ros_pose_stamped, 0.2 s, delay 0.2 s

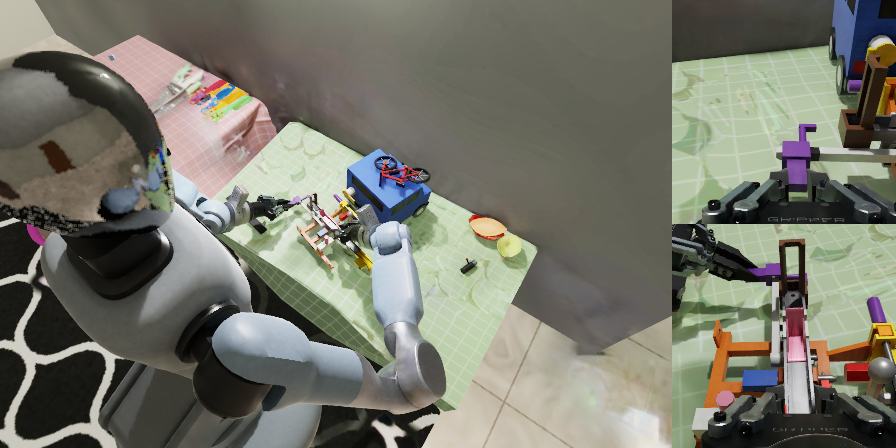R 484 51 68, 9 72 -69, 98 -17 -5, 24. L 462 231 59, 84 -14 -52, -17 -99 -1, 15. Camera -15 -393 1122, 41 36 -84, 67 -75 0
right_pose: {position: {x: 0.4844, y: 0.0508, z: 0.0680}, orientation: {x: -0.710, y: -0.583, z: -0.288, w: 0.270}}
right_gripper: {position: 0.0240}
left_pose: {position: {x: 0.4622, y: 0.2310, z: 0.0595}, orientation: {x: 0.869, y: -0.075, z: 0.487, w: 0.036}}
left_gripper: {position: 0.0154}

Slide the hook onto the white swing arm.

right_pose: {position: {x: 0.4845, y: 0.0509, z: 0.0677}, orientation: {x: -0.710, y: -0.583, z: -0.288, w: 0.270}}
right_gripper: {position: 0.0000}
left_pose: {position: {x: 0.4617, y: 0.2278, z: 0.0595}, orientation: {x: 0.869, y: -0.079, z: 0.487, w: 0.040}}
left_gripper: {position: 0.0304}
